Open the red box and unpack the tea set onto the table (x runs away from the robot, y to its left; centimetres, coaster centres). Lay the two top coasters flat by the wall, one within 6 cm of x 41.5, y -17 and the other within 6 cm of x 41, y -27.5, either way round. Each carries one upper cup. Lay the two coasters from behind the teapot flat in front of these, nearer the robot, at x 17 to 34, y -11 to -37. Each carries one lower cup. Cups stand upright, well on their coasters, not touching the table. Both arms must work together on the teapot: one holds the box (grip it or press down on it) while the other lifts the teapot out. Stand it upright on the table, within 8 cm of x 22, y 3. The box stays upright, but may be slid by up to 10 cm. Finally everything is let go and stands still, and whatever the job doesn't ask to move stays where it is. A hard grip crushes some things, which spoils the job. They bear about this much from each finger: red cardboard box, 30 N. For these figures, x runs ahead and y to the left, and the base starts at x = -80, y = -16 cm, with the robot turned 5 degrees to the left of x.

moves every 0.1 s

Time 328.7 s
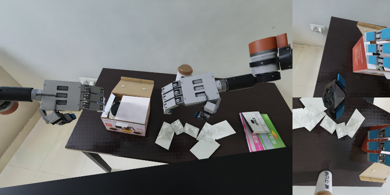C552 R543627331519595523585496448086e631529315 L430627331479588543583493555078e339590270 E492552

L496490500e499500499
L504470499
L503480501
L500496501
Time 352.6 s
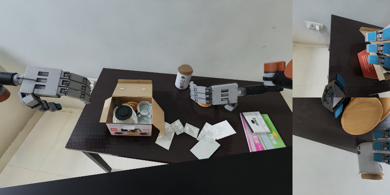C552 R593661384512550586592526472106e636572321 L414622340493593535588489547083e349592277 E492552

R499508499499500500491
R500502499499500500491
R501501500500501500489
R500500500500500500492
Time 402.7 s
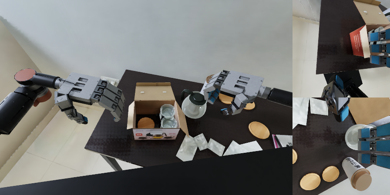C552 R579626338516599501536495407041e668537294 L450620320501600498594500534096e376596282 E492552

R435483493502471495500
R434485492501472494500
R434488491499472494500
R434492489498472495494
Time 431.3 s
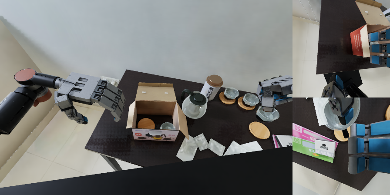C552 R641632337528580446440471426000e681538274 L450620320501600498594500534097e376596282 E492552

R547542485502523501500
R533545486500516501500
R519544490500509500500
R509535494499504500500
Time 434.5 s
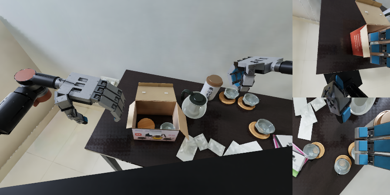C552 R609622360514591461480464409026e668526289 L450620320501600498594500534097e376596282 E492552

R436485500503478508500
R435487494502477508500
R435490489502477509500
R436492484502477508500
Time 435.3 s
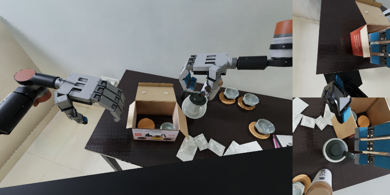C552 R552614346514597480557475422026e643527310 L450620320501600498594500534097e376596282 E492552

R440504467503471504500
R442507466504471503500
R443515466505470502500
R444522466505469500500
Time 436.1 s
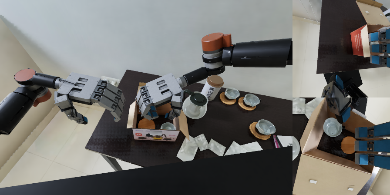C552 R517630326518598500594483471026e603543321 L450620320501600498594500534097e376596282 E492552

hold
hold
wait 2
R500513499
R501525498
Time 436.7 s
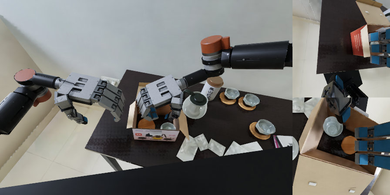C552 R517633326518598501594483471026e603546322 L450620320501600498594500534097e376596282 E492552

R501530498
R500532499
R499532499
R500532499
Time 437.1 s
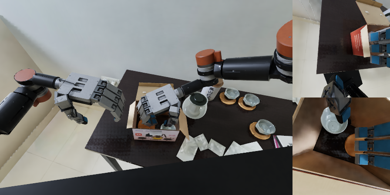C552 R517647326518598501594483471026e601557322 L450620320501600498594500534097e376596282 E492552

R500532498
R500531498
R500522499
R499514499
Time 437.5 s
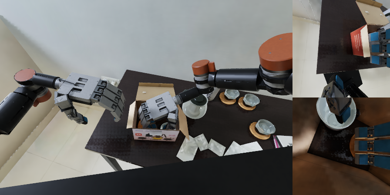C552 R517658325518598500594483471026e598567321 L450620320501600498594500534097e376596282 E492552

R499510499
R500509499
R500505500500500500487e503508499
R500501500500500500487e504504500
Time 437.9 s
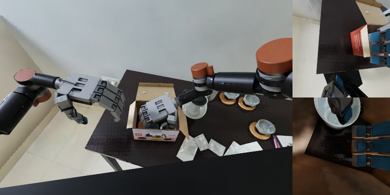C552 R517661325518598501594483471012e598570321 L450620320501600498594500534097e376596282 E492552

hold
hold
hold
R500500499500500500487
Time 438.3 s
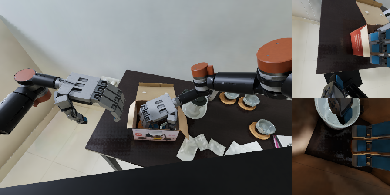C552 R517661325518598500594483471006e598570321 L450620320501600498594500534097e376596282 E492552

R500500499500500500487
hold
hold
hold
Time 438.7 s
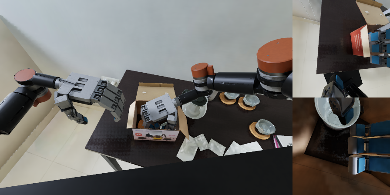C552 R517661325518598500594483471000e599569321 L450620320501600498594500534097e376596282 E492552

R500488500
R500475500
R500465501
R500459501
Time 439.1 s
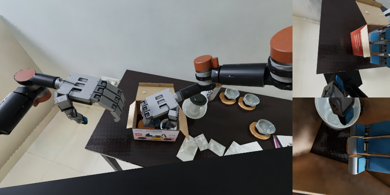C552 R517649325518598500594483471000e602560322 L450620320501600498594500534097e376596282 E492552

R500457501
R501457501
R501457501
R500457502
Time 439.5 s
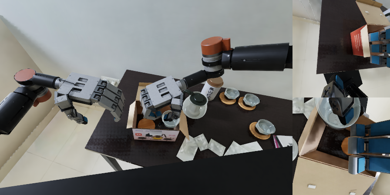C552 R517630325518598500594483471000e605546322 L450620320501600498594500534097e376596282 E492552

R500476501
R500495501
hold
hold
R516491503500506500500 L491497498501500504500
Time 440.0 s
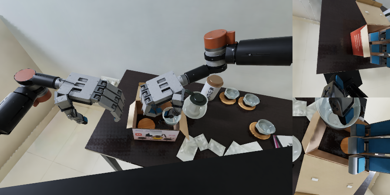C552 R518626325518598500594483470000e609540321 L450620320499600498594501534097e375596282 E492552

R532482506500512500500 L483494495502501508500
R550488510500518500500 L477494493503502510500
R563496513500522499500 L473493491503501512500
R566500512500523499500 L472492490503500514500
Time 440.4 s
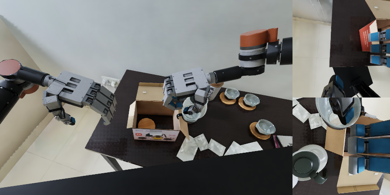C552 R538622329519598496583482448000e631533317 L441617317485599501593513533097e368592282 E492552

R565502512500524500500 L471493490503500514500
R565504510499524501500 L472493490503499513500
R565506510500524501500 L472493489502498513500
R565507509499524500500 L472493489502497513495
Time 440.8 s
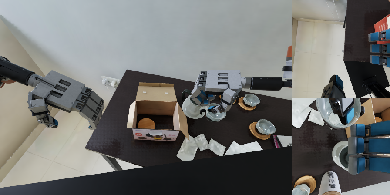C552 R570625334516598490555483419000e664536299 L427614311462593504587534536097e358586280 E492552

R564508509499524500500 L472494489502496513495e485493496
R564509510500525501500 L473494488502495513500e487495495
R564509508499525501500 L474494488502494512500
R565510508499525501500e527513448 L473494487502493512500
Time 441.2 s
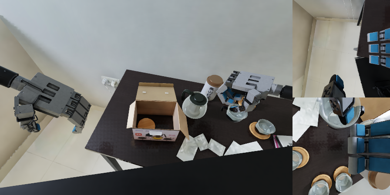C552 R599629338510598485522483404000e681543276 L415611305445583501575549544093e351582278 E492552

R564511508499525501500 L473494486501492513500
R565512507498525501500 L477496488501493511500e490496495
R564512507499525501500 L481497489501493508500e494501496
R564513506499526501500 L491498494501496504500
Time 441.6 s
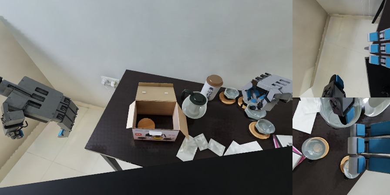C552 R627633343503598482484482403000e687547259 L406609300433574495562559552092e346579276 E492552

R565515504498526501500
R564517503498525501500
R563517504498525501500
R563518504498525501500 Le505506502
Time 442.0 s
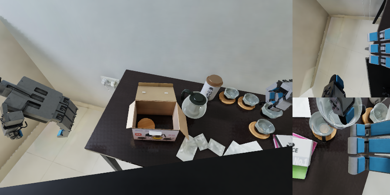C552 R656640345493598481447480417000e687546256 L406609300433574496561559552092e346579276 E492552

R562519504498525501500 Le505507502
R561521503498525500500
R560523503498525500500
R546526502499520501500
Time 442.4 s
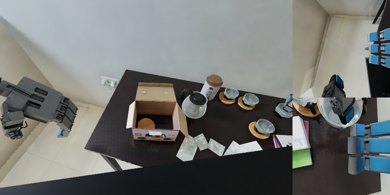C552 R683649347485598483420478444000e686549264 L406609300433574496561559552092e347580276 E492552

R533529501499514500500
R516528500499506500500
R502526499 Le505506502
R500518499 Le505507502
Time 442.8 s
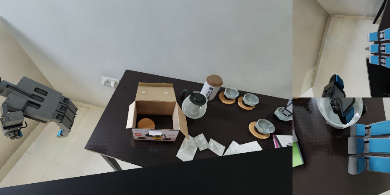C552 R689660348484597485416478451000e684555272 L406609300433574496561559552092e348581276 E492552

R499511499
R499504500499500500514
R499499500499500500513
R500497500500500500521
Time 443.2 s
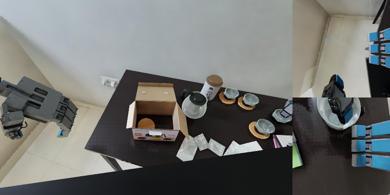C552 R689661347484597483416478451015e684556273 L406609300433574496561559552092e348582276 E492552

R500498500500500500515
R500499500500500500507
hold
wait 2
R500484501
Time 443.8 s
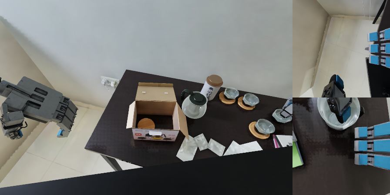C552 R689659347484597483416478451025e685555271 L406609300433574496561559552092e348582276 E492552

R500468502
R495458504503500503500
R489454505505498505500
R477449502508494508512
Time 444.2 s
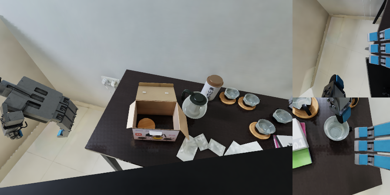C552 R686645348481597485418476449025e687547260 L406609300433574496561559552092e348582277 E492552

R465445499512492511512
R458453490513490509522
R452460482513488508519
R448470475512486506525
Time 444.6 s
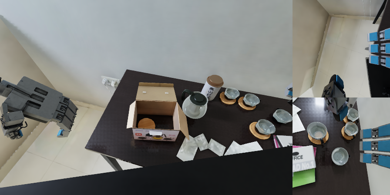C552 R666624344467594499432475431052e687543241 L406609300433574496561559552092e348582277 E492552

R446478472512485504519
R443486470511484502525e499504484
R442491469510482500520e502505495
R440493471511481499526
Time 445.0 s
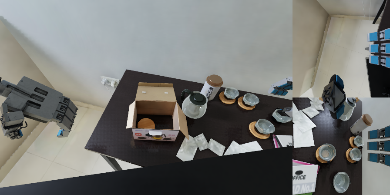C552 R638616329463593508456490411092e686543239 L406609300433574496561559552092e348582277 E492552

R440497470510481498519
R438501471509479497520e500499590
R436504472509477495515
R432509469508475494507
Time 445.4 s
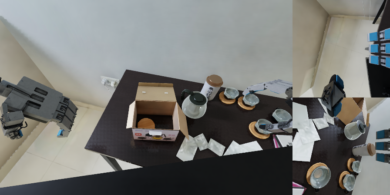C552 R610615318467594512488508401117e685545268 L405609300433574496561559552092e348582276 E492552

R435507472509476494500
R444508478507478494500
R454506483507481495500
R476502491504490497500
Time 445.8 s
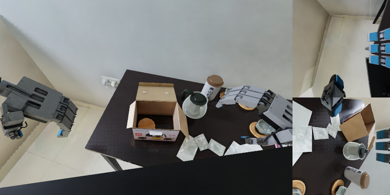C552 R589618309472595513519519404117e680553284 L406609300433574496561559552092e348582276 E492552

R495500498
Re498502504
hold
hold
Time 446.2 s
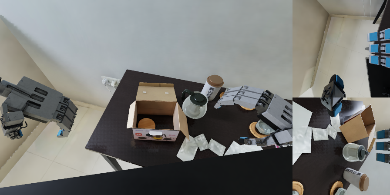C552 R588618309472595513519519404117e679553286 L406609300433574496561559552092e349582277 E492552

hold
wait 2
B500495498
B500490496
B501485495
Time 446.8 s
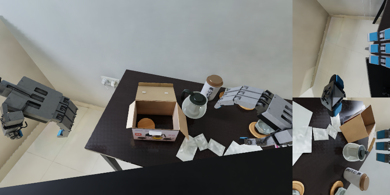C552 R588618309472595513519519404117e680553286 L406609300433574496561559552092e349582277 E492552

B501481494
B502480493
B502479492
B502479492
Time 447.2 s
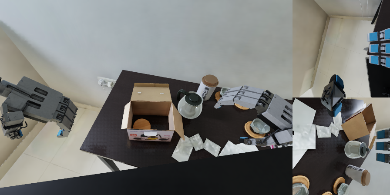C552 R585622309472595514518519404117e675557285 L402613302433574497562559552092e345586280 E492552

B502479492
B502479492
B502479492
B502479492
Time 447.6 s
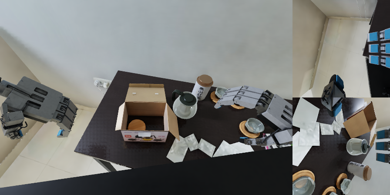C552 R588622310472595513519519404117e679556287 L405612302433574496562559552092e348585279 E492552

B502479492
B502480492
B502480493
B502480493
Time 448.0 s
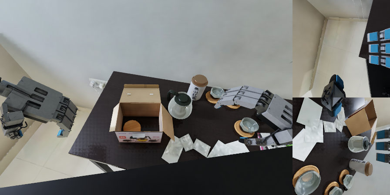C552 R587625305472595514518519403117e678560281 L405616299433574497562559551092e347589277 E492552

B502479493
B502479492
B502479492
B502479492
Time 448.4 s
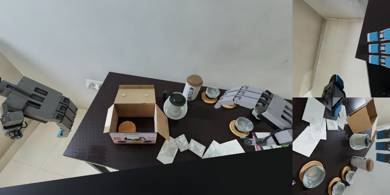C553 R584624310472595513519519404117e675559286 L402614302433574496562559552092e344588279 E492552

B502479492
B502479492
B502479492
B502479493
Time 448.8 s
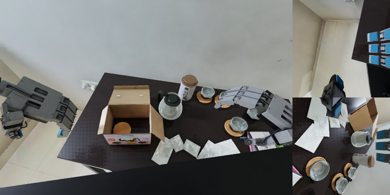C552 R588621309472595513519519404117e679556286 L406612301433574496562559552092e349585278 E492552

B502479493
B502479492
B502480492
B502480492
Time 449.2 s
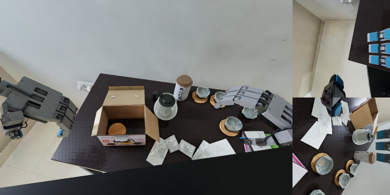C552 R588622308472595514519519404117e679557285 L405613301433574496562559552092e348586278 E492552

B502480492
B502479492
B503479493
B503479493
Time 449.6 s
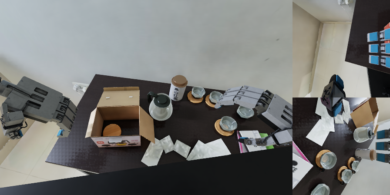C552 R587621311472595513519519404118e678556288 L405611303433574496562559552092e348584280 E492552

B503479493
B502479492
B502479492
B502479492
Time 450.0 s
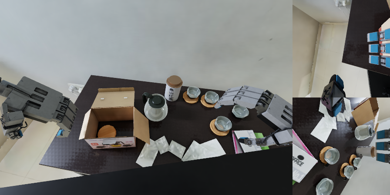C552 R586622309472595514518519404118e677556286 L404612303433574497562559552092e346585280 E492552

B502479492
B502479492
B502480492
B502480493
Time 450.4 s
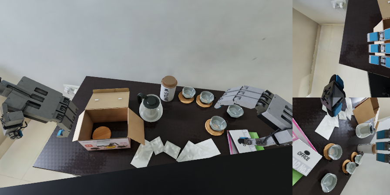C552 R584623311472595514518519403118e675558287 L402614306433574497562559551092e344587283 E492552

B502480493
B502479492
B502479492
B502479492
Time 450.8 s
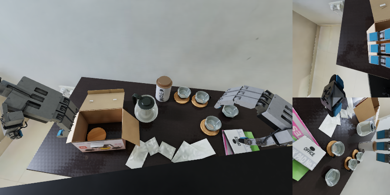C552 R587620314472595514519519404118e678555291 L405611307433574496562559552092e347584284 E492552

B502479492
B503479492
B503479492
B503479493
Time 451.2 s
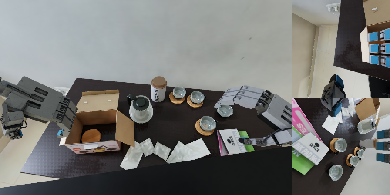C553 R586623306472595514517519403118e677558281 L404613301433574497563559551092e346587279 E492552

B502479493
B502480492
B502480492
B502480492
